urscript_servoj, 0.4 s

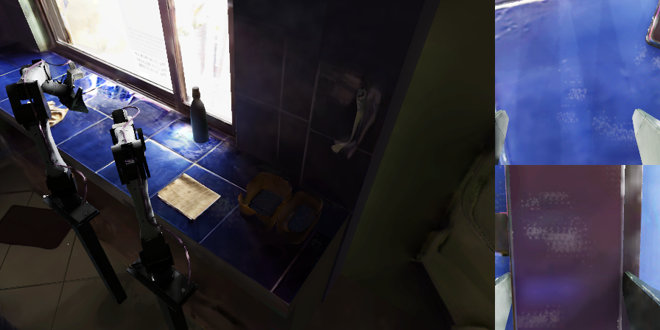R joints 60 151 136 -35 2 3, 325 290 29, 35 52 -78, 82 -57 -1, 74. L joints 57 103 94 -60 46 60, 297 528 197, 74 -17 -65, -21 -98 2, 86. Camera -285 -787 1006, 59 43 -68, 59 -80 0
servoj([1.0394, 2.6441, 2.3655, -0.6103, 0.0392, 0.0540]) # right
rq_move(38) # right
servoj([1.0033, 1.8024, 1.6464, -1.0429, 0.8041, 1.0497]) # left
rq_move(3) # left

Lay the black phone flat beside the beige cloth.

servoj([1.0399, 2.6552, 2.3811, -0.6260, 0.0391, 0.0574]) # right
rq_move(159) # right
servoj([1.0033, 1.8024, 1.6464, -1.0393, 0.8041, 1.0463]) # left
rq_move(0) # left
